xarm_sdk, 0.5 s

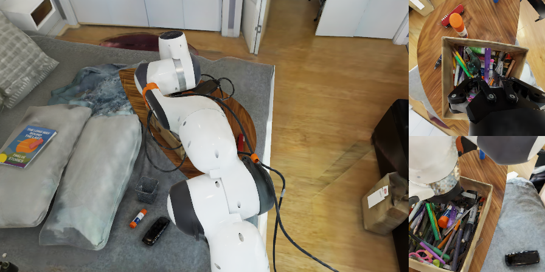R 697 67 94, -10 -6 -99, -60 80 1, 35. Camera -9 102 949, 59 -9 -80, -14 -99 0
arm.set_servo_cartesian([696.9, 67.2, 93.7, 179.3, -7.0, -142.9])
arm.set_gripper_position(353)

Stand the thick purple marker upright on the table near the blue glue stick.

arm.set_servo_cartesian([691.8, 71.7, 79.3, 180.0, -6.0, -143.2])
arm.set_gripper_position(349)
